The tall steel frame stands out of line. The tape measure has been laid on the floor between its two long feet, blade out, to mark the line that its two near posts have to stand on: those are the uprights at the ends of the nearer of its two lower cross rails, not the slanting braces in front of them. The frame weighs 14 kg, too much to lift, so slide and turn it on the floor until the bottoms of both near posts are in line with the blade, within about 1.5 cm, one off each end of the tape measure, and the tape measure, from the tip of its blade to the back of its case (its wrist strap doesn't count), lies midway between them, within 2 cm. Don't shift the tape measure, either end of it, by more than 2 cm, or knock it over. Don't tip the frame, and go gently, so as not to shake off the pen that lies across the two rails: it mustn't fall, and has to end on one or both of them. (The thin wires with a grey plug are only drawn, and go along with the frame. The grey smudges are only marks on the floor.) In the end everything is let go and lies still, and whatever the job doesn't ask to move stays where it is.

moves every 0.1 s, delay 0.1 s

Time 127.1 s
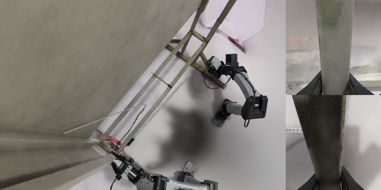C576 R612824374457583535563500577022 L463733240422491561562501579027

R553517486492522482490 L532467531501517510490
R553517485492522482490 L532467531501517510490
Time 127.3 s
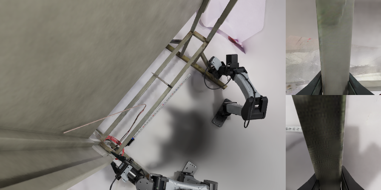C576 R613824373457583535564500577022 L463733240422491562562501578027

R553517485492522481490 L532467531501517511490
R553517485492522481490 L532467531501517511490
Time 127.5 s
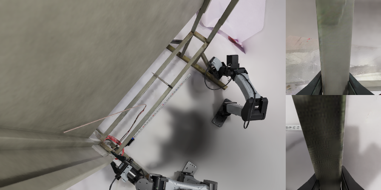C576 R614824372457583536564500577022 L463733240423491563563501578027

R553517485492522481490 L532467531501517510490
R553517485492522481490 L532467531501517510490
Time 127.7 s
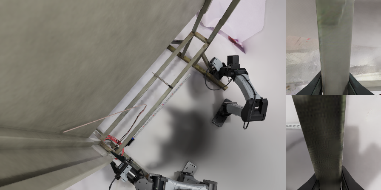C576 R614824372457583536565500576022 L462733240423491563563501577027

R553517485492522481490 L532467531502517511490
R552517485492522481490 L532467530502517511490
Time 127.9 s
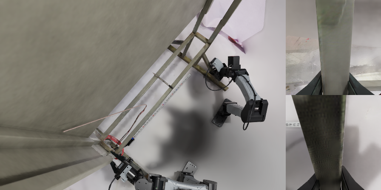C576 R615824371458583536565500576022 L462733241423491564564501577027

R552517484492522481490 L532467530501517510490
R553517484492522481490 L532467530501517510490
